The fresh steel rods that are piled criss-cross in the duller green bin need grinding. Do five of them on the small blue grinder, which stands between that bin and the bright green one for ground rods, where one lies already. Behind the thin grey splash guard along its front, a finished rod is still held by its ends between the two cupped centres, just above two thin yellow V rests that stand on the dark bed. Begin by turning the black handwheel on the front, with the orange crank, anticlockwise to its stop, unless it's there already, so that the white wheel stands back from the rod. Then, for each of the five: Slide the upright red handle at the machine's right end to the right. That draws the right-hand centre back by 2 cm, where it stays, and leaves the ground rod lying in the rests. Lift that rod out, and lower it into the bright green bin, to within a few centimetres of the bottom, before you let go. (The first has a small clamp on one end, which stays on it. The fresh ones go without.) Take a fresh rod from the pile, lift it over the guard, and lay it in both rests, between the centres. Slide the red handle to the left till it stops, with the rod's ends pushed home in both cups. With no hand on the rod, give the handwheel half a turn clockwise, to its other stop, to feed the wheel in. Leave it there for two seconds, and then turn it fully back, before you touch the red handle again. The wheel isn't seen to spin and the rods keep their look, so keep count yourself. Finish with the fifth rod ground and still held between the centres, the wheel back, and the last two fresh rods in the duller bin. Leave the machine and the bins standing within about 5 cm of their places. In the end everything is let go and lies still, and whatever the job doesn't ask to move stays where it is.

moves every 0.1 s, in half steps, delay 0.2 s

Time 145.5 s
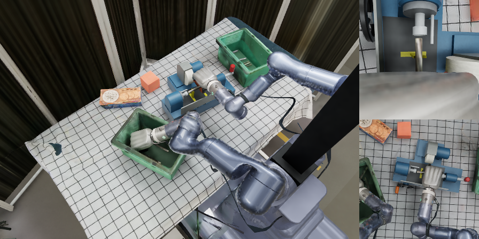C559 R524737441475596510452478585008e587669408 L460762381504590543400507496009e505667341

R519460509491500495497 L500496503
R517454515493502499497 L499496504
R513466509493500499497 L499496504
R512474508 L499496502
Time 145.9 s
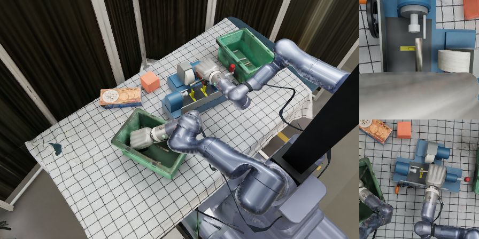C559 R526730442476597507452482586008e589661412 L460761381504590543400507496009e504666341

R508480507496500499497
R506484502
R506486502
R506488505498500499497
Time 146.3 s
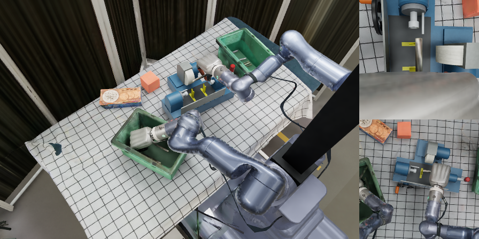C559 R528725444478597503451486586008e592656415 L460761381504590543400506496009e504666341

R508488507
R505486504497500500497
R506488502
R503490503498500499497
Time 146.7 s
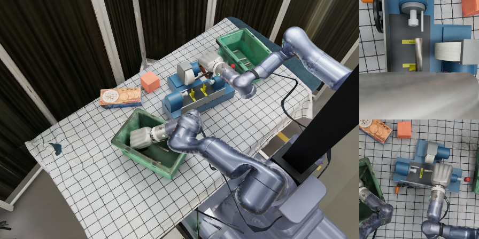C559 R530723445478598502451487586008e594654416 L460761381504590543400506496009e504666341

R502496501
hold
R497496500
R500496500
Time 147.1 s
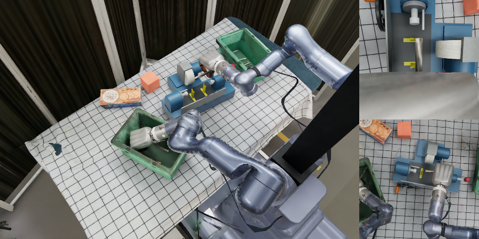C559 R531722445479598501451488586008e595653417 L460761381504590543400506496009e504666341

R498496499
hold
hold
hold
hold
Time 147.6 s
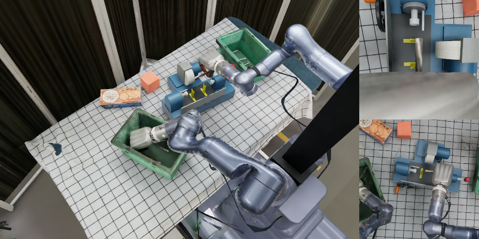C559 R530722445479598501451488586008e596652418 L460761381504590543400506496009e503664341

R509498514 L502484501
R520494526 L503468500
R535492544498502499497 L500454500
R542492555 L501446498
R542492553497500497497 L501448498
R540492551 L501452498
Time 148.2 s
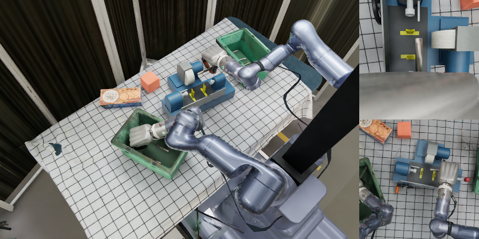C559 R536720453479598501452489587008e602650421 L460752382504590544400506496009e502658341

R542492553497500500497 L503452497
R546492557497502500497 L501450498
R529496536 L501468498
R529498536498500499497 L501468498
